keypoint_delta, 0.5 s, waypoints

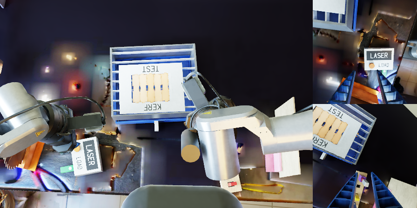R 136 928 227, 6 88 47, 84 -30 45, 28. L -223 1001 169, 21 98 3, 19 -1 -98, 44. Camera 1142, 0 97 25, 100 0 0

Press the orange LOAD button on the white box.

done
